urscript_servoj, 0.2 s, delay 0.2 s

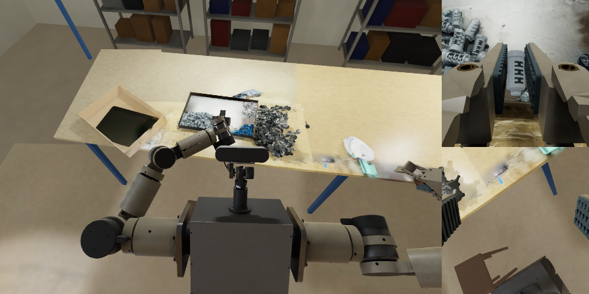R joints 136 37 157 97 125 -109 -98, 175 -519 368, 55 0 -83, -53 -77 -35, 76. L joints -68 115 31 -37 -100 61 -59, 626 70 90, 64 -6 -77, -9 -100 0, 12. Camera -166 37 1035, 55 4 -83, 4 -100 -2
servoj([2.3681, 0.6399, 2.7345, 1.6961, 2.1819, -1.9039, -1.7019]) # right
rq_move(0) # right
servoj([-1.1886, 2.0020, 0.5347, -0.6440, -1.7534, 1.0584, -1.0330]) # left
rq_move(214) # left

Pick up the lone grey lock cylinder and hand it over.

servoj([-1.1793, 1.9589, 0.4589, -0.6846, -1.7477, 1.0573, -1.1507]) # left
rq_move(232) # left
